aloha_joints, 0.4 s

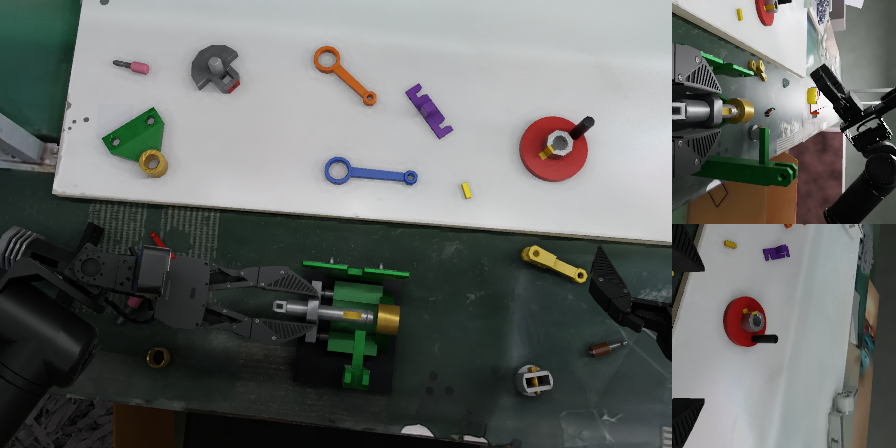R joints 29 -11 -34 -156 -6 69 43, 369 -335 116, 77 23 -60, 29 -96 0, 108. L joints 18 44 -10 -120 21 2 -64, 247 51 86, -2 -97 -26, -100 2 0, 34. Camera 203 9 893, 18 2 -98, 9 -100 0
[0.313, 0.763, -0.169, -2.092, 0.375, 0.038, -1.121, 0.31, 0.501, -0.194, -0.598, -2.721, -0.104, 1.199, 0.748, 1.00]

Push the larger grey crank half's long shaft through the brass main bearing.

[0.303, 0.753, -0.189, -2.104, 0.359, 0.059, -1.107, 0.00, 0.501, -0.194, -0.598, -2.721, -0.104, 1.199, 0.748, 1.00]
